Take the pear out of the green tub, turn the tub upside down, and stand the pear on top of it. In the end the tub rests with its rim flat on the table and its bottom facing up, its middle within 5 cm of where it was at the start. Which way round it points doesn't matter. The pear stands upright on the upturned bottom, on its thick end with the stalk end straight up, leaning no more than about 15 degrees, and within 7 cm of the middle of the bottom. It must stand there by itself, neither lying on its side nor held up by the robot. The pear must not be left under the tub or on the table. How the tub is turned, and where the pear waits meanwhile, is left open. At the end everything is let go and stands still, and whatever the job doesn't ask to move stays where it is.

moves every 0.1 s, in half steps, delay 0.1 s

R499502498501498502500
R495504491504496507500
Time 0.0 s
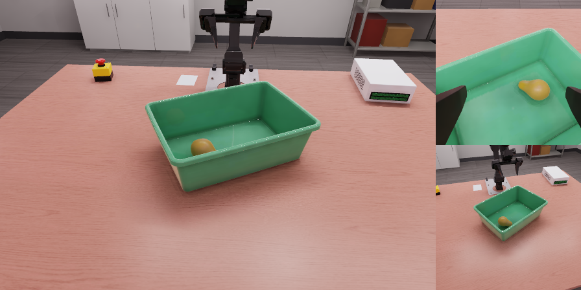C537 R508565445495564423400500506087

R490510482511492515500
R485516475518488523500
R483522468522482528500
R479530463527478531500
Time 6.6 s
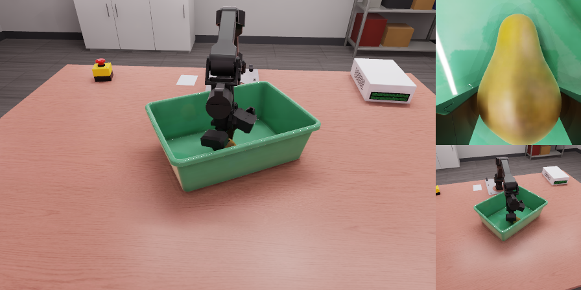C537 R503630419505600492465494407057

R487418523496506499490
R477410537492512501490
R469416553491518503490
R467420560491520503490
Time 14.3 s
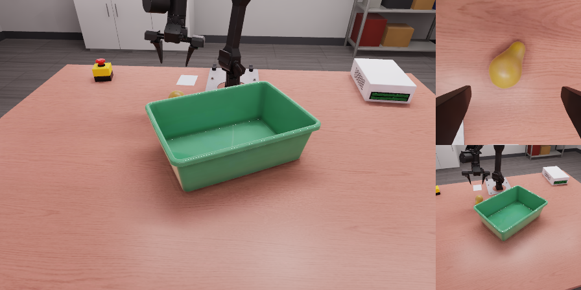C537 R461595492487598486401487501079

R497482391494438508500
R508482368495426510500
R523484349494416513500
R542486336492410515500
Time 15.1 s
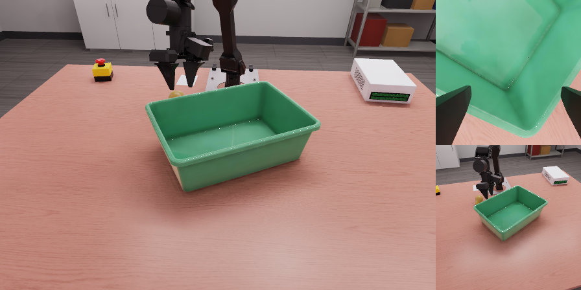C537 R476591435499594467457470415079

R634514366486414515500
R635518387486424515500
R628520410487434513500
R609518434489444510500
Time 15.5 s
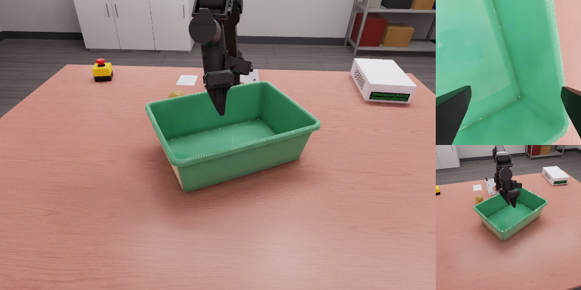C537 R502595409512591461513460409079

R582514455492458507500
R551508475495476504500
R520504489498492501500
R504502499
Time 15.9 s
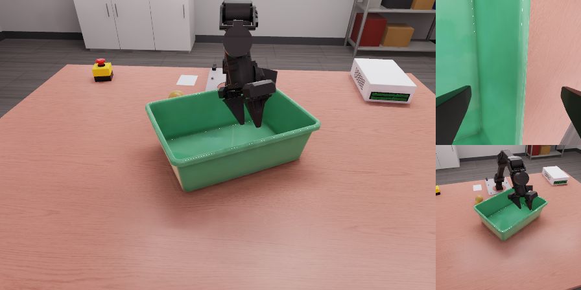C537 R517597401519590461536457418079

hold
hold
hold
hold
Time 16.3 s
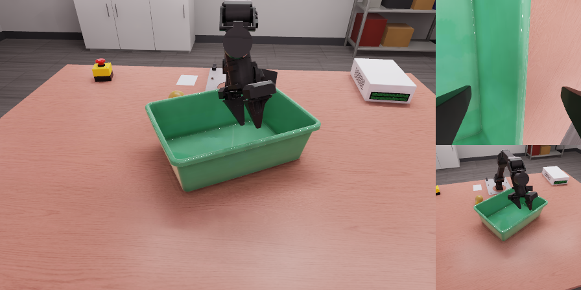C537 R517598401519590461536457418079

R502510493500500500494
R505522490500500500494
R506528487
R505528490
R503522491
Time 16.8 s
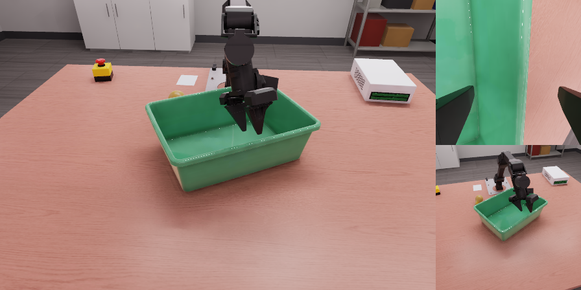C537 R518602400519590461537456418073

R503522491498500501491
R505526490500500500491
R506528487
R507526489
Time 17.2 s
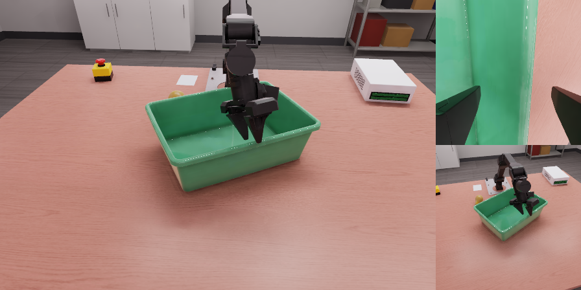C537 R519607398519590461536456418064

R506526487
R504522492
R504518492
R506518492
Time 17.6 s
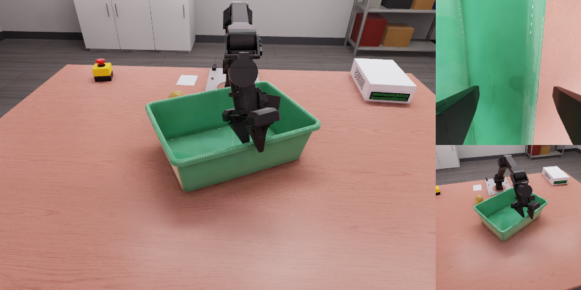C537 R520611396519590461536456418064

R504512492498500501460
R501506497500500500460
R500500500500500500460
R500498500500500500469
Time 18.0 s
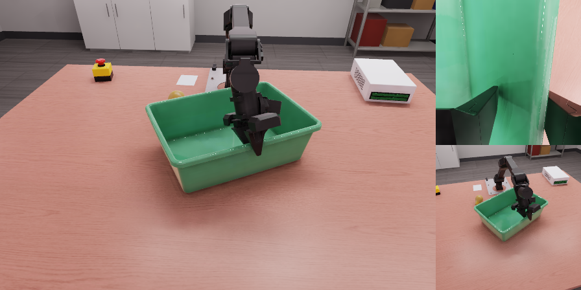C537 R520613395519590461536457418030

R500500500500500500471
R502500499500500500471
R502500499500500500471
R492476515
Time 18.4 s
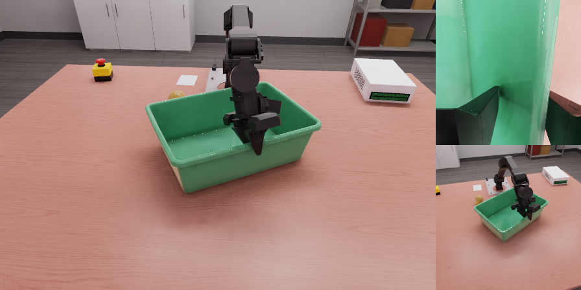C537 R520613395519590461536457417029

R487450530
R480426541497500499490
R478416547497500499474
R477412550498502501477
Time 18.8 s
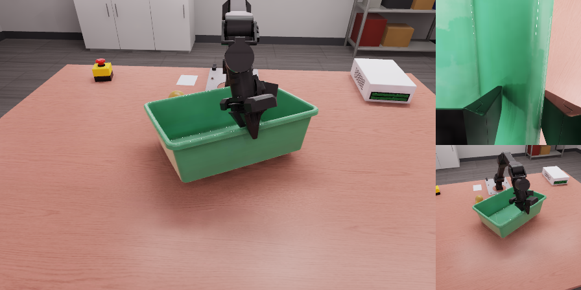C537 R517603401519590460536456418022

R477412550497502499479
R479410549496502499482
R481410551495502497483
R485412543485506494485
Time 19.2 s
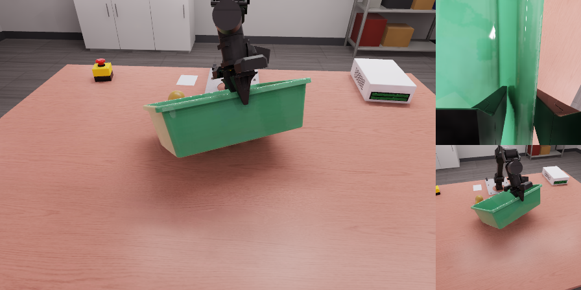C537 R513585410519589458534454418015

R488414534478508492487
R494430519471510489488
R497444509466510488489
R496460501464510487490
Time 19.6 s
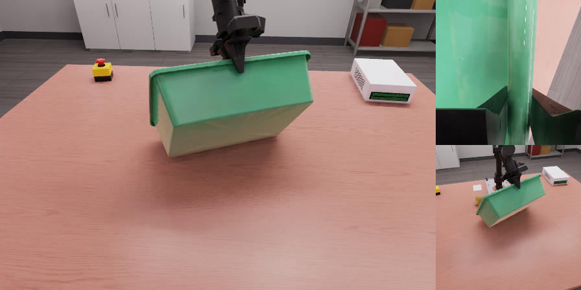C537 R511570416522580444527440425010

R497464499463510489490
R499468492463510489490
R501472485461510490490
R500476481461510490490
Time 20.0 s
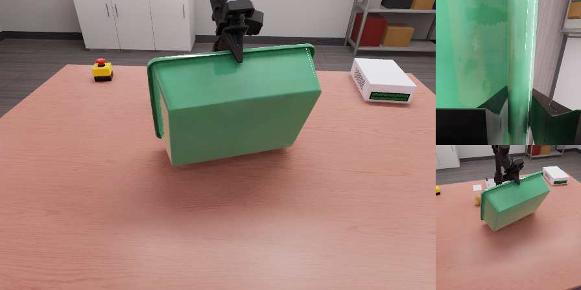C537 R510564415522562425516421440010

R499476479461510490490
R500478481461508492490
R498480482461508492490
R496480480461510492490
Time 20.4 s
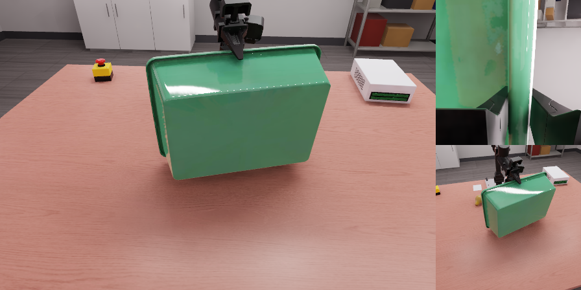C537 R510562410520539410507408462010

R494480481460510493490
R490480484460508494490
R491482486460508494490
R492492496460506494490
